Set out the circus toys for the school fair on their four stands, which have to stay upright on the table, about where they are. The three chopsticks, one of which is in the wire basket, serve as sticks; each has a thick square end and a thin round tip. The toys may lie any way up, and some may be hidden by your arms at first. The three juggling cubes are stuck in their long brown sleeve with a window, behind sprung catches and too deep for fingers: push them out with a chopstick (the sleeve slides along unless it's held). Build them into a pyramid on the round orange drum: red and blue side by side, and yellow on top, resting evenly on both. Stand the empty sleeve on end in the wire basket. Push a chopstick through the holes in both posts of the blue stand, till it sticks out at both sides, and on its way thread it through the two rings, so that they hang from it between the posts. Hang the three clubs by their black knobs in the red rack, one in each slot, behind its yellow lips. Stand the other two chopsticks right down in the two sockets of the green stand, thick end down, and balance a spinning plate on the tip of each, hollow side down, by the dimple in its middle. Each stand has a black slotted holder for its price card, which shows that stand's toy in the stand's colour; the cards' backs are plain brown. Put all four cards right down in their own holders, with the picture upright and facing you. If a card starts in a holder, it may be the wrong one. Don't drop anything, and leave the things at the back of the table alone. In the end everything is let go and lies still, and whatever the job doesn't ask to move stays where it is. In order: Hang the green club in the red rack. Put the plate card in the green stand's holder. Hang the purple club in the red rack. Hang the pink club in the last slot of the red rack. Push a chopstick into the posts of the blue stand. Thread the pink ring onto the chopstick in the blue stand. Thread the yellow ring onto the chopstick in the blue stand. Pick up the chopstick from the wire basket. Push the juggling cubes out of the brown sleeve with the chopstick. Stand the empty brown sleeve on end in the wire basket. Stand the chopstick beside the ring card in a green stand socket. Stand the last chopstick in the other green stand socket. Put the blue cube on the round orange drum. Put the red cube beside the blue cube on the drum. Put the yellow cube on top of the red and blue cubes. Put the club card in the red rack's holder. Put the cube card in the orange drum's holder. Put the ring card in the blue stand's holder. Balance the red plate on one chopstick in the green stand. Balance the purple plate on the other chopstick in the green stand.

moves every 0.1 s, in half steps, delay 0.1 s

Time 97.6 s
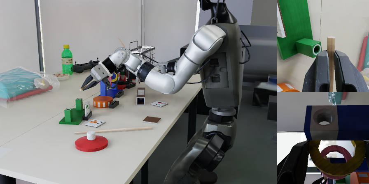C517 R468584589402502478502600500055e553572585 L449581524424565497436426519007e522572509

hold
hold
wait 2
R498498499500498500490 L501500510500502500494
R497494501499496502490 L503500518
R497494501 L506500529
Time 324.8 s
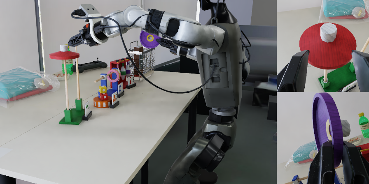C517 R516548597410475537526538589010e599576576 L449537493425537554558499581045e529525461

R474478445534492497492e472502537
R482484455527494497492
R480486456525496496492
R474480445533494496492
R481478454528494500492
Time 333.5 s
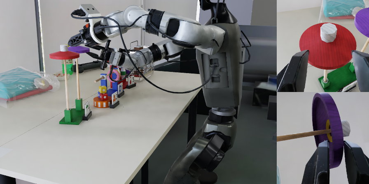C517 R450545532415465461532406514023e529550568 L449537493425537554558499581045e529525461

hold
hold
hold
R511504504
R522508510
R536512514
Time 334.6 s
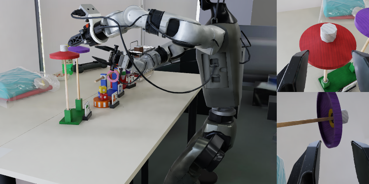C517 R458549536414466461530406515032e533554579 L449537493425537554558499581045e529525461

R519502504
R517500503
R516500505
R516498505
R514498504
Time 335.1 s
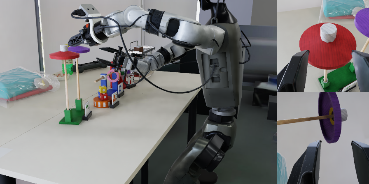C517 R462551537414467461530406515032e535555582 L449537493425537554558499581045e529525461

R511496502
R504494500
R503492499
R502492501
R502492501
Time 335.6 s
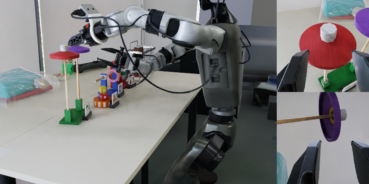C517 R463551538414467461530406515032e535555584 L449537493425537554558499581045e529525461

R500494500
R500494500
R499496502
hold
hold
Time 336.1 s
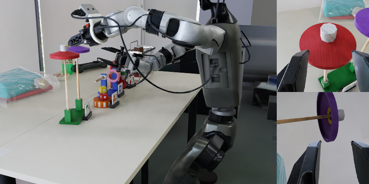C517 R463551538415466460531406514032e535555584 L449537493425537554558499581045e529525461

hold
hold
hold
hold
hold
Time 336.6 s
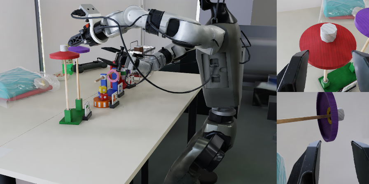C517 R463551538415466461531406515032e535556584 L449537493425537554558499581045e529525461

hold
hold
hold
hold
hold
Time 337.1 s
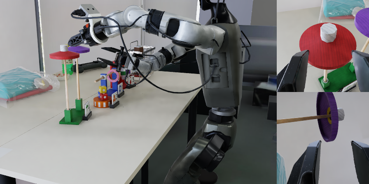C517 R463551538415466461531406515032e535556584 L449537493425537554558499581045e529525461

hold
hold
hold
hold
hold
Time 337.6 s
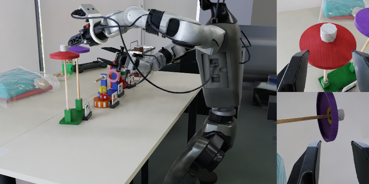C517 R463551538415466461531406515032e535556584 L449537493425537554558499581045e529525461

done
